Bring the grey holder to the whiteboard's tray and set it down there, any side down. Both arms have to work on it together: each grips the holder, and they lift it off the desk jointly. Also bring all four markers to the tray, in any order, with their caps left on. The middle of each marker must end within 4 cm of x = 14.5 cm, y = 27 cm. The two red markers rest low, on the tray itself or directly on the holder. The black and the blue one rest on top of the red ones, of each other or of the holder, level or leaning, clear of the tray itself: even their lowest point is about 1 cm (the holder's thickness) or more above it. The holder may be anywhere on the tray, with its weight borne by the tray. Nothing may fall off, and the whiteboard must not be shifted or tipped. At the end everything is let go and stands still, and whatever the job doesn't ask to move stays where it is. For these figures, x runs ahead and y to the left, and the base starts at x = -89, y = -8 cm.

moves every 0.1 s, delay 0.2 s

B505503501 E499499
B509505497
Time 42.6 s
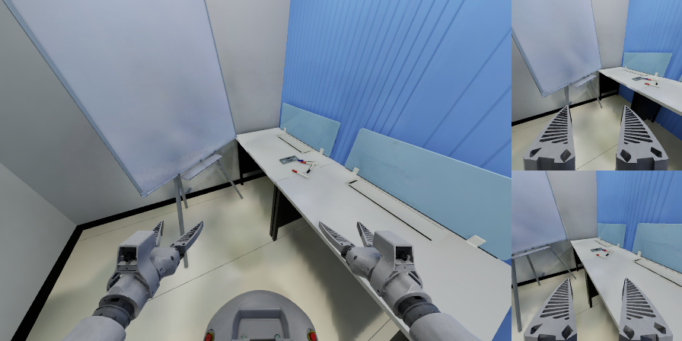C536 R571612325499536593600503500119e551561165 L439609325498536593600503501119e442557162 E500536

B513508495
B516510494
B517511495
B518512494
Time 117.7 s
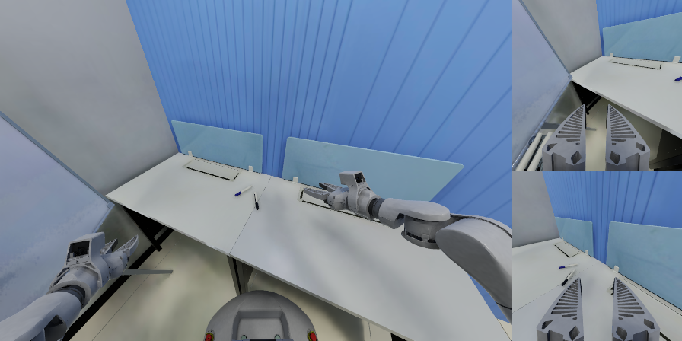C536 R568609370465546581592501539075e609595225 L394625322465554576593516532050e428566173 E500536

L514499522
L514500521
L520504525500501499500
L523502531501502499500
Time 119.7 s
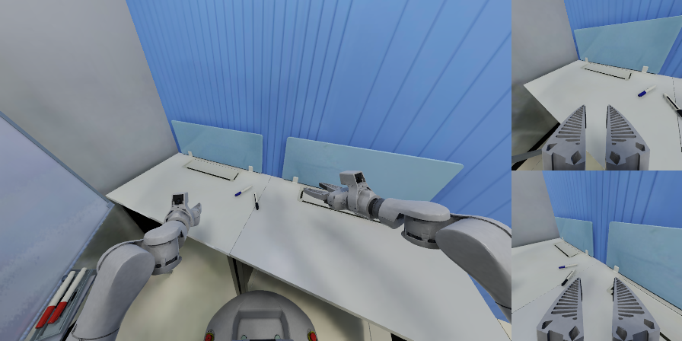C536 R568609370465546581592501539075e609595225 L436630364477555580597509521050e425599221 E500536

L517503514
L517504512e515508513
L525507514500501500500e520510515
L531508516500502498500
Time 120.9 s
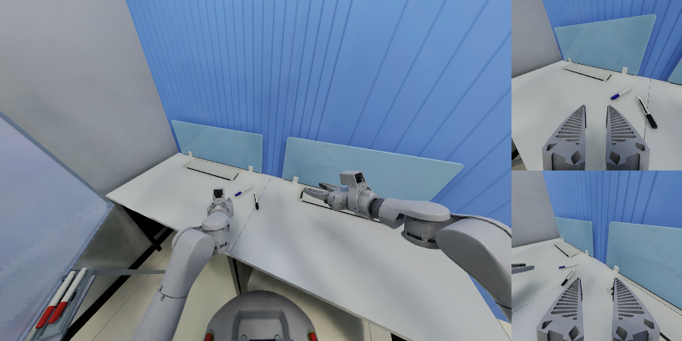C536 R568609370465546581592501539075e609595225 L467638378482554582598506517050e441607237 E500536

L519506509
L519506509e517502507
L527508511500501500500e522502509
L536510512500502498500
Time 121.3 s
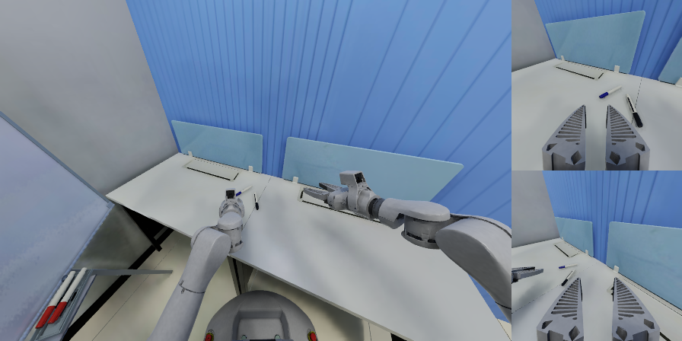C536 R568609370465546581592501539075e609595225 L477641382484554583599505516050e447608241 E500536

L522506509
L521506508501501499500
L528508510
L530510511500502500500
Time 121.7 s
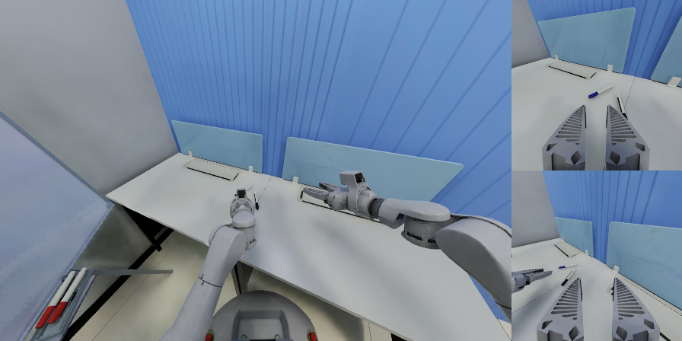C536 R568609370465546581592501539075e609595225 L488644385487554583599503514050e453608244 E500536

L520506509
L516504508e513499506
L518505507500501499500e514498506
L520505506
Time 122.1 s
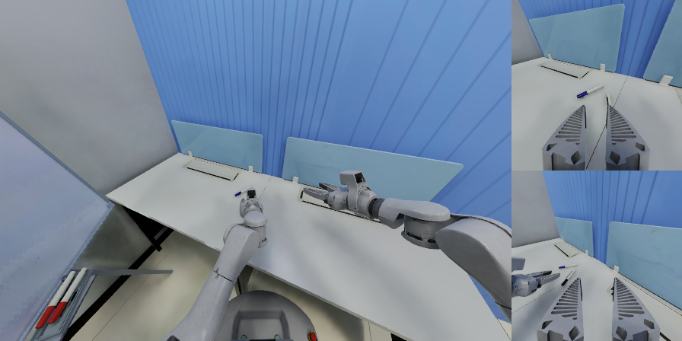C536 R568609370465546581592501539075e609595225 L498647389488553584599503512050e458607249 E500536

L514504506
L511503505
L508502504
L506502503
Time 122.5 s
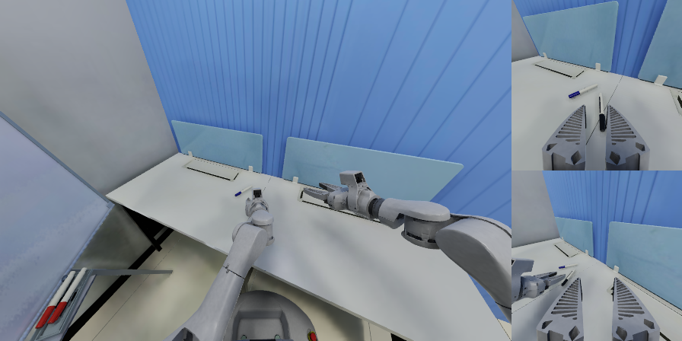C536 R568609370465546581592501539075e609595225 L504649391490554584599501511050e462607251 E500536

L505502503501501500500
L505502502
L505503502
L505503503
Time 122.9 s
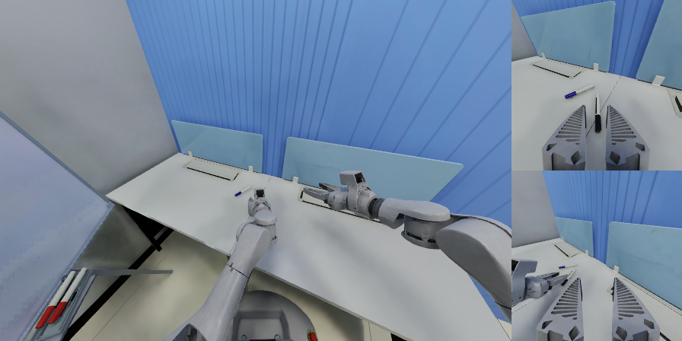C536 R568609370465546581592501539075e609595225 L507649391491553584599501511050e463607252 E500536

L503501502
hold
hold
hold
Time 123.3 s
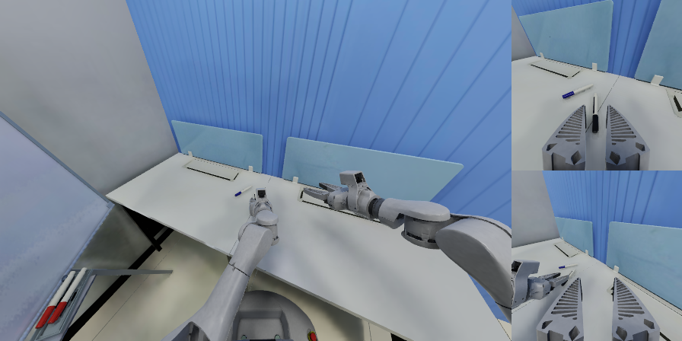C536 R568609370465546581592501539075e609595225 L508650392491553584599501510050e464606254 E500536

L498506512500499500495
L496511523500499500495
L496507518500499500492
L498506515500499500492
L498509516500499499492
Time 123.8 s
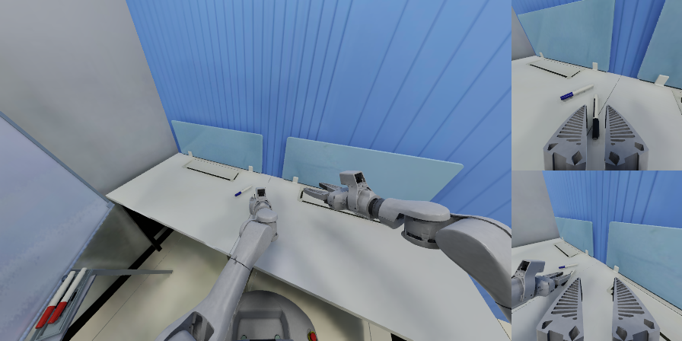C536 R568609370465546581592501539075e609595225 L507653398490553584599501511041e464605258 E500536

L497509516500499499492e495495518
L499505509500500499495e493497513
L497506505
L499510501
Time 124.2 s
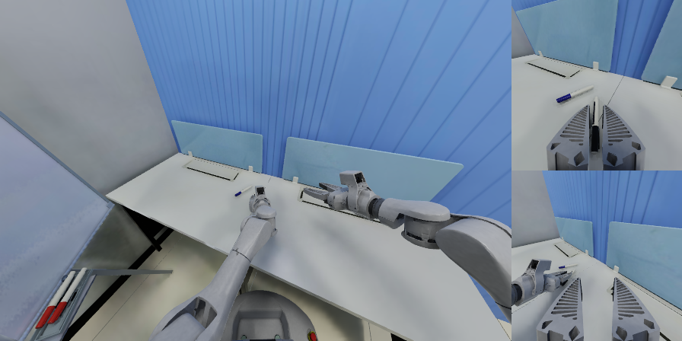C536 R568609370465546581592501539075e609595225 L506655402489553584599501512029e464604263 E500536

L501511500
L502509500
L501508501
L501507500
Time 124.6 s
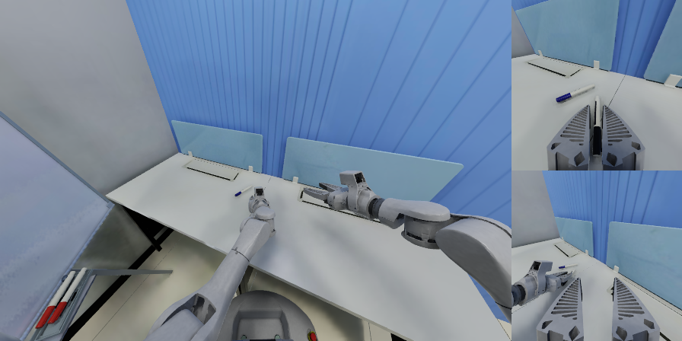C536 R568609370465546581592501539075e609595225 L505659403489553584599501513028e463604264 E500536

L501507500
L501506500e496498506
L501505500e495498506
L498504501
